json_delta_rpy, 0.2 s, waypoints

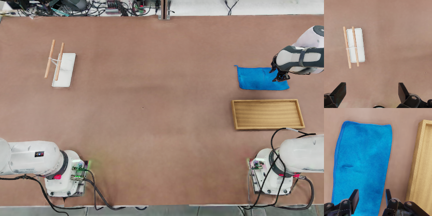R 451 -589 107, -1 0 -100, -99 -16 0, 47. L 522 489 495, -2 1 -100, -10 -99 0, 84. Camera -65 31 1049, 33 0 -94, -1 -100 0

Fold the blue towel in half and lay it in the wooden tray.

{"right": {"position": {"x": -8.0, "y": 1.1, "z": -32.1}, "rotation": {"roll": -0.5, "pitch": 0.0, "yaw": -5.8}, "grip": 0.57}}
